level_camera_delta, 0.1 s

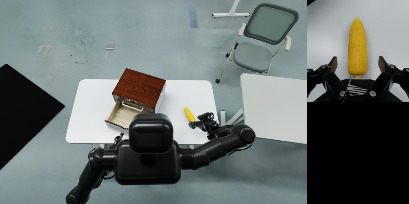R 305 1235 506, -24 76 60, 93 0 37, 84. L -228 1241 394, 34 24 91, 8 -97 22, 0. Camera 1313, 0 88 47, 100 0 0

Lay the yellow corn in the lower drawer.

R492526518500500500501 L500500500500500500500
